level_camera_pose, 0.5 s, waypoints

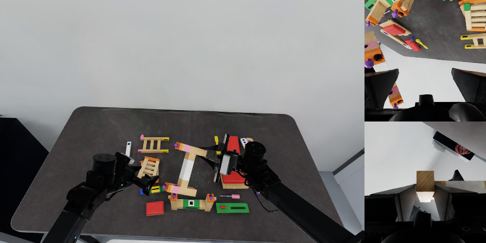R 79 604 376, -92 13 38, -26 53 -81, 24. L -115 641 312, 61 58 54, -77 31 56, 88. Camera 886, 1 75 66, 100 -2 0
R520651344408513538474553419024 L471660328561558554423531556088

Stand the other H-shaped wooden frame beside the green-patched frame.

R520649344408512537474554420000 L486653329575564517442551563048
